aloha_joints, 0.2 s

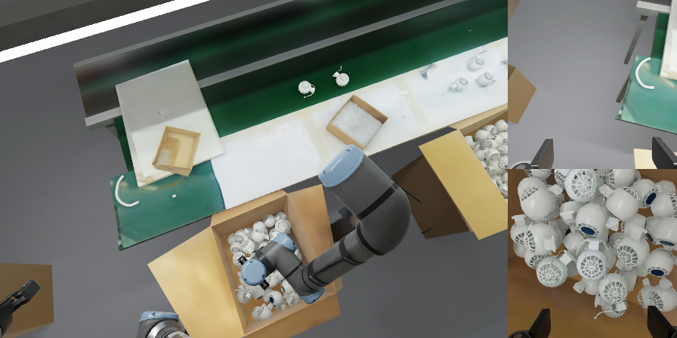R joints 6 -114 -123 -33 90 -183, 79 24 81, 0 0 -100, -99 -15 0, 88. L joints -44 -53 -110 -86 70 41, 372 537 544, 49 0 -87, 2 -100 1, 87. Camera 81 22 1379, 26 -18 -95, -57 -82 0
[-0.761, -0.919, -1.928, -1.495, 1.216, 0.708, 1.00, 0.105, -1.989, -2.141, -0.583, 1.571, -3.189, 1.00]

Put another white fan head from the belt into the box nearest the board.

[-0.761, -0.919, -1.928, -1.495, 1.216, 0.708, 1.00, -0.053, -2.016, -2.091, -0.606, 1.571, -3.192, 1.00]
